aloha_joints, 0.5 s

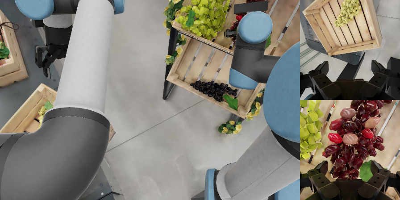R joints -217 -78 132 -182 -102 -11, 486 -518 890, 35 -53 -77, -57 -77 28, 85. L joints -208 -49 58 -68 -82 -40, 631 104 918, -38 36 -85, 8 -90 -42, 85. Camera 168 49 1566, 35 -19 -92, -49 -87 0
[-3.631, -0.858, 1.018, -1.194, -1.430, -0.699, 1.00, -3.795, -1.355, 2.298, -3.179, -1.781, -0.185, 1.00]

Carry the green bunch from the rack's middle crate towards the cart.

[-3.631, -0.858, 1.018, -1.194, -1.430, -0.699, 1.00, -3.465, -1.549, 2.446, -3.485, -1.997, 0.555, 1.00]
